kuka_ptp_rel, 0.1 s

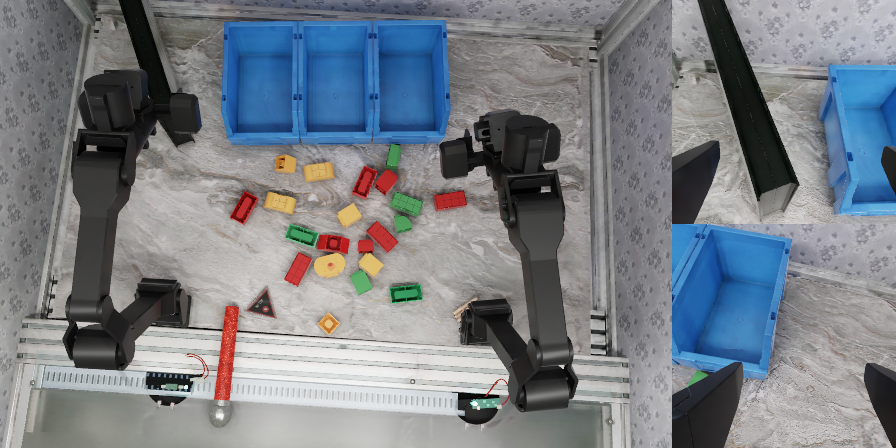R joints 8 64 69 -46 0 -6, 321 -261 270, 74 10 -66, 21 -97 9, 63. L joints 0 69 73 -43 0 -1, 350 309 285, 78 1 -63, 2 -100 1, 86. Camera -53 -26 1223, 20 1 -98, 6 -100 0

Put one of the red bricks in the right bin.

R: PTP_REL {A1 4.50, A2 0.07, A3 -0.83, A4 -2.29, A5 -0.04, A6 -4.76}
R: GRIP(51.1)
